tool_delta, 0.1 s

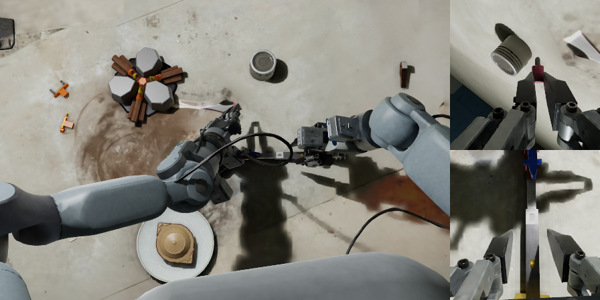R 154 1154 233, -53 85 -2, -4 0 100, 35. L 24 1120 331, 32 64 70, -79 59 -17, 10. Camera 1204, 0 98 20, 100 0 0

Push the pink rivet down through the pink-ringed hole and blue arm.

R500500500500500500499 L527506479504502537490
